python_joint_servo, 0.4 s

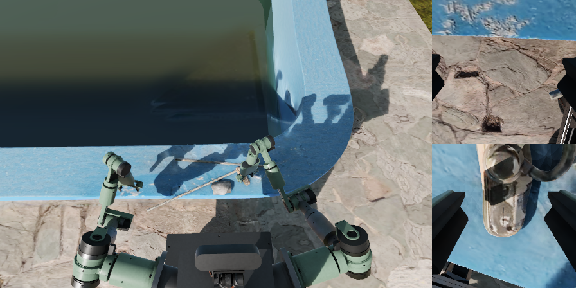R joints 145 -95 -95 -70 13 120 1, 479 -162 29, 0 0 -100, 45 -90 0, 55. L joints 50 82 -88 -108 -30 143 -35, 399 450 100, -3 2 -100, -2 -100 -2, 75. Camera -86 40 1388, 50 -3 -87, -3 -100 1
right.servo_j([2.526, -1.651, -1.650, -1.215, 0.223, 2.090, 0.015])
right.gripper.move(0.055)
left.servo_j([0.881, 1.435, -1.530, -1.878, -0.530, 2.503, -0.609])
left.gripper.move(0.075)

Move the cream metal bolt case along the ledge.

right.servo_j([2.523, -1.652, -1.656, -1.204, 0.219, 2.078, 0.014])
right.gripper.move(0.057)
